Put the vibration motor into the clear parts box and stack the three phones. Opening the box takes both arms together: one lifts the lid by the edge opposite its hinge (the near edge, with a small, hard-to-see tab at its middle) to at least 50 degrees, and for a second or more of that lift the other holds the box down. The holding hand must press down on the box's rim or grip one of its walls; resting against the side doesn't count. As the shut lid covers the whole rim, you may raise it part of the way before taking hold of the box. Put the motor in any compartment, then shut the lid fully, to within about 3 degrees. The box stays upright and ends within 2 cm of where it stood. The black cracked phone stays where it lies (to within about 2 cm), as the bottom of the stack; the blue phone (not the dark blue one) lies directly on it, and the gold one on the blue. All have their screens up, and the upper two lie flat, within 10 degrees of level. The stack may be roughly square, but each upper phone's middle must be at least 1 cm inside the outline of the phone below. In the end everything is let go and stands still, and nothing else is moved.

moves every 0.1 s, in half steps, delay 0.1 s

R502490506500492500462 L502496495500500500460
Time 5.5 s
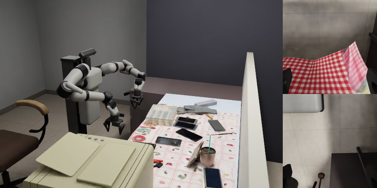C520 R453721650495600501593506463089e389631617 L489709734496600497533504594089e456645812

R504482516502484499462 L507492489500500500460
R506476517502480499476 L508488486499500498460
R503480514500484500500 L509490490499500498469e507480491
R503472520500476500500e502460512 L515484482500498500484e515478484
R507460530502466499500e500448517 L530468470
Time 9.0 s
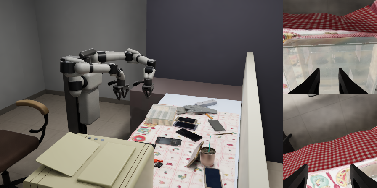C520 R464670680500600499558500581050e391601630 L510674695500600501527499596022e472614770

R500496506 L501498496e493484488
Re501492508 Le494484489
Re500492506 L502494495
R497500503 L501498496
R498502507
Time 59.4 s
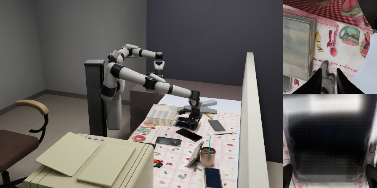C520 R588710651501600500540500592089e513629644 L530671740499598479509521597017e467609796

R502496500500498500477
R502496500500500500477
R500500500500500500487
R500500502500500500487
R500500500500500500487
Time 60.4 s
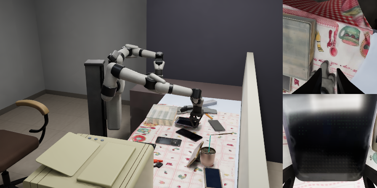C520 R590704648500600501542499591079e514628645 L530671740499598479509521597017e467609796

R500472458500512498490
R500480470500508498490
R502480478500508498490
R502478478502508498490
R500476470500508500490e492492480
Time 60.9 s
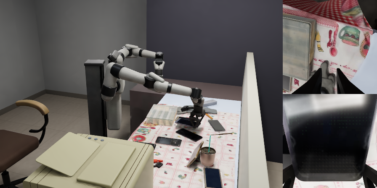C520 R589700639500600500550500587079e513626643 L530671740499598479509521597017e467609796

R500480470500508500490
R500488478500506498490
R498496484502506498490
R498500482504508498490
R502494478502512498490
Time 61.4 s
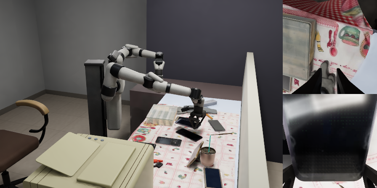C520 R588698632499600499555501584079e512625641 L530671740499598479509521597017e467609796

R500496474502512498490
R498498470502512498490
R498498468502512498490
R500500470502514498490
R500500480502510498490
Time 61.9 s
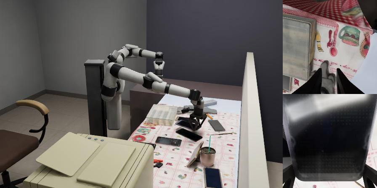C520 R587698626499600499561501579079e512625640 L530671740499598479509521597017e467609796

R500502480502510498490
R500504478502510498490e492504480
R498506474502512498490e492504478
R494508470502512500490
R498508478502510498490
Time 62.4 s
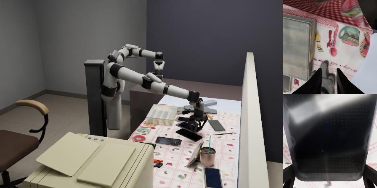C520 R586699619500600499568501573079e511625637 L530671740499598479509521597017e467609796

R500506482502508498490
R500504486502508498490
R500500484502508498490
R502506492
R502510496
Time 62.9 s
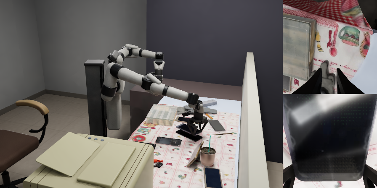C520 R585701615500600499572500569079e510626635 L530671740499598479509521597017e467609796

R500512496
R504510500
R502510498
R502510498
R502508496
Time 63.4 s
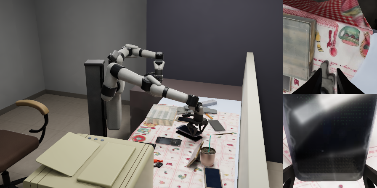C520 R585703615501600500573499569079e510628634 L530671740499598479509521597017e467609796

R502510496
R504510498
R504506500
R504506500
R504506498
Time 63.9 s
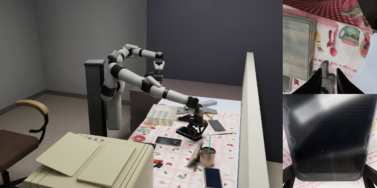C520 R585706615500600500573500569079e510629633 L530671740499598479509521597017e467609796

R502508498
R502508498
R504506498
R502504498
hold
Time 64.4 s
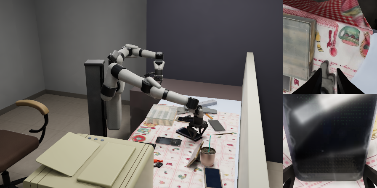C520 R585708615501600500573500569079e510630632 L530671740499598479509521597017e467609796

hold
hold
R502500500500502500514
R502502500500502500508
R500502500500500500506
hold
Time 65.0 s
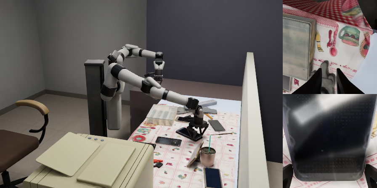C520 R586708615501600500573499568086e510630633 L530671740499598479509521597017e467609796

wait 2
R500478502
R500456506
R496438534500494500500
R500416568500486498500
R510410600502480494500
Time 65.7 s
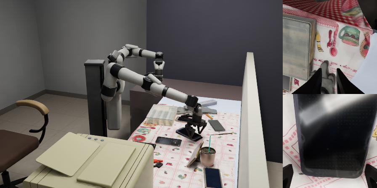C520 R582703615497600498573503569086e511627639 L530671740499598479509521597017e467609796

R515416612506476498500
R504452566502484500500
R500478514e490458498
R494496490e484474484
R496496492496504496500e480494480 Le496548492
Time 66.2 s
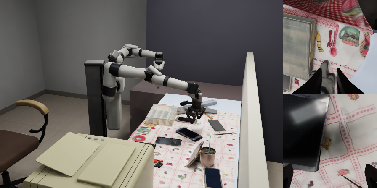C520 R584690633498600502563500578086e513618653 L530671740499598478508522597017e466610796

R500494506498500498500e474512482 Le494560488
R498494506496502496500e470528484 L492516498e492564480
R496498512496500496500e470536486 L498514502e492564476
R492498516496498496500e470544488 L506494500e494564476
R496496522498494498500e468546490 L502490498e492562474
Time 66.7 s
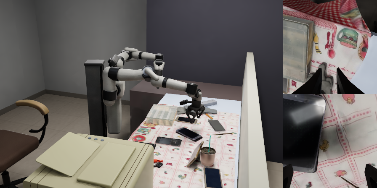C520 R584689636499600502563499578086e510617651 L530672741498598479508521597017e466618796

R494498514496498494500e468550490 L500496502e494562472
R492500514496498496500e468554492 L502494500e496562472
R490500518496498496500e470558496 L500492498e496562472
R492498524498496496500e470560502 L498492500e496562470
R494500516498496494500e476548502 L500490500e496546474
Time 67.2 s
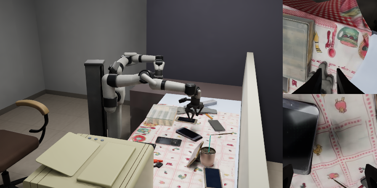C520 R583687640498600501560500580086e506622650 L530672741498598479508521597017e465627795

R496504524500496494500e478546500 L500490500e496534470
R498510526500494498500e484534500 L500490500e496522474
R498510514 L500488498
R498504506 L498486498
L498486500
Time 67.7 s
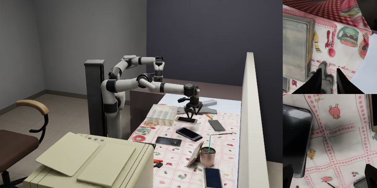C520 R583688644500600502557499582086e504627650 L530672741499598479508521597017e465632792

L500490502
L500496502
hold
hold
hold
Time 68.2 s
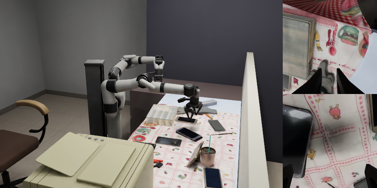C520 R583688644500600501557499582086e504628650 L530670741499598479508521597017e464632792

hold
hold
hold
R504498496e500502500
R514484486498504494500e500504498
R530468472498510486500e502506494
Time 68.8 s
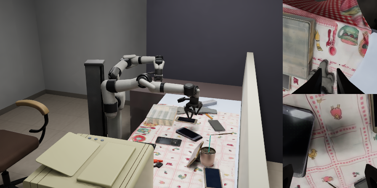C520 R583687644499600500557500582086e504627650 L530670741499598479508521597017e464631792

R546448462498514478500e502510490
R556434456498516474500e504512484
R558422462496512470500e504516480
R556424474494508472500e506520480
R552428494496502472500e508524478
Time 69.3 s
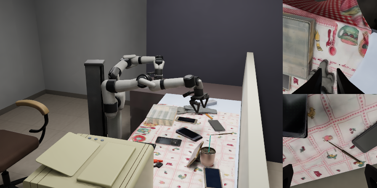C520 R594669636520598493564493577086e504628647 L530670741499598479508521597017e464631792

R544440518494496476500e506526476
R536462546496490482500e504530472
R522490570498484490500e504530468
R506524584500480498500e502530470
R488558596502476508500e502532470
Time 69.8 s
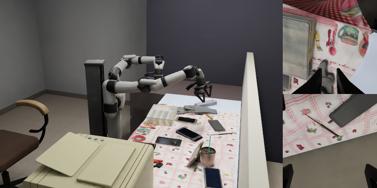C520 R603657646536593488556489582086e505633642 L530670741499598479508521597017e464631792

R468586596504476516500e500532470
R450608594506476524500e498532470
R434620584508480530500e498532472
R424620572508484534500e498528474
R420612558508488534500e496524478
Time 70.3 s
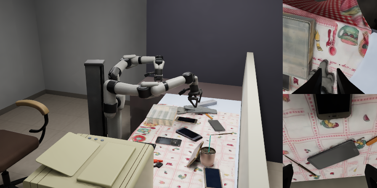C520 R591679670520598495539496592086e504639636 L530670741499598479508521597017e464631792

R426594544508492530500e496520480
R440570530508494522500e494516482
R462544518506498514500e496510488
R484522508504500506500e498508494
R494512504
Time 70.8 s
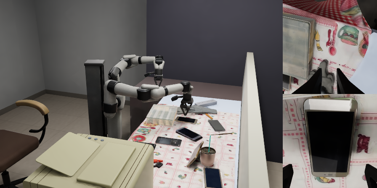C520 R578695678502600498533501594086e503642632 L530670741499598479508521597017e464631792

R496510504
R496510504
R496510504
R496510504
R498510502
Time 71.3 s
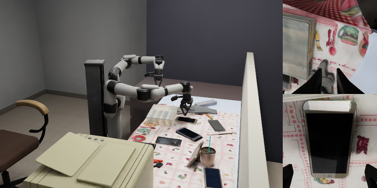C520 R577695678502600498533501594086e503643632 L530670741499598479508521597017e464631792

R498508502
R498504502
hold
hold
hold
